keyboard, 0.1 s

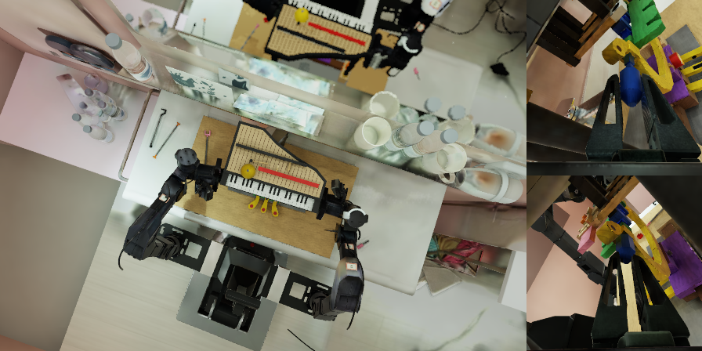R 123 1056 -6, -96 0 30, 21 70 68, 8. L -76 1055 51, 98 11 -17, -20 72 -67, 16. Camera 1296, 0 100 6, 100 0 0

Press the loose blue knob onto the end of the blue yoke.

R> x1 L> d2 s1 x16
